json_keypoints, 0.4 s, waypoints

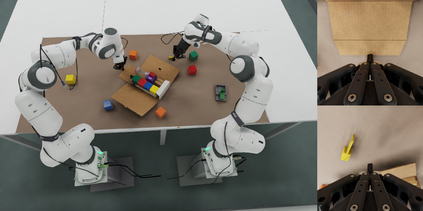R 634 -167 49, -23 48 -85, -90 -43 1, 0. L 594 208 14, 0 -2 -100, -81 59 -1, 1. Camera -234 -6 1111, 43 -3 -90, -5 -100 1
{"right": {"points": [661.7, -224.6, 150.6, 642.9, -162.8, 49.0, 624.5, -171.4, 49.1]}, "left": {"points": [594.4, 209.6, 134.4, 585.9, 213.6, 14.3, 602.7, 201.5, 14.5]}}

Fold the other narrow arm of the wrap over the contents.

{"right": {"points": [661.7, -224.5, 150.6, 642.7, -162.8, 49.0, 624.6, -171.3, 49.1]}, "left": {"points": [589.7, 204.3, 160.3, 579.3, 207.2, 40.3, 595.7, 195.5, 40.3]}}
